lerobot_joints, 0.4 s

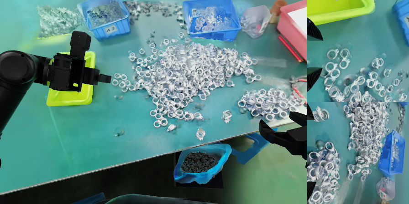R joints 24 -16 -31 -154 -8 71 39, 373 -338 121, 80 21 -56, 27 -96 2, 94. L joints -56 55 -42 -97 117 70 55, 532 262 121, 48 -11 -87, -23 -97 0, 48. Camera 150 0 698, 43 9 -90, 4 -100 -8
{"right_j1.pos": 23.9, "right_j2.pos": -15.7, "right_j3.pos": -31.0, "right_j4.pos": -154.1, "right_j5.pos": -7.7, "right_j6.pos": 71.0, "right_j7.pos": 38.5, "right_grip.pos": 100, "left_j1.pos": -55.9, "left_j2.pos": 54.6, "left_j3.pos": -42.1, "left_j4.pos": -97.4, "left_j5.pos": 116.8, "left_j6.pos": 69.8, "left_j7.pos": 55.0, "left_grip.pos": 51}

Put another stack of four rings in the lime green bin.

{"right_j1.pos": 23.9, "right_j2.pos": -15.7, "right_j3.pos": -31.0, "right_j4.pos": -154.1, "right_j5.pos": -7.7, "right_j6.pos": 71.0, "right_j7.pos": 38.5, "right_grip.pos": 100, "left_j1.pos": -52.8, "left_j2.pos": 53.0, "left_j3.pos": -44.2, "left_j4.pos": -106.7, "left_j5.pos": 125.8, "left_j6.pos": 61.7, "left_j7.pos": 68.2, "left_grip.pos": 52}
